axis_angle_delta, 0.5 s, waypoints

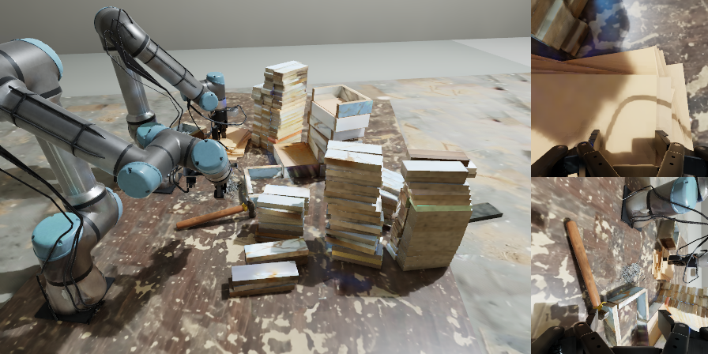R 351 -3 224, -10 76 -64, -8 64 77, 77. L 183 623 47, 0 5 -100, -13 -99 -5, 72. Camera 613 -978 819, -12 85 -51, 99 14 0

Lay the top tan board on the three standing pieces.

right position: 0.0 0.0 0.0; gripper: 7.6
left position: 0.4 2.9 0.0; gripper: 7.3
